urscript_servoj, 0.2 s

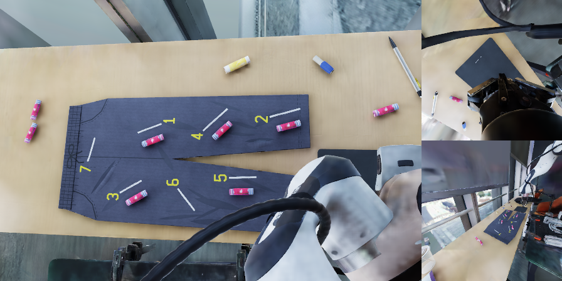R joints -23 36 -15 -114 17 149 -98, 474 -372 42, 0 0 -100, -75 66 -1, 1. Camera 454 -191 850, 17 18 -97, 5 -98 -17
servoj([-0.3933, 0.6237, -0.2628, -1.9952, 0.2971, 2.6004, -1.7082])
rq_move(253)

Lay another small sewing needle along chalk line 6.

servoj([-0.3889, 0.6123, -0.2664, -2.0121, 0.2894, 2.6034, -1.7013])
rq_move(255)
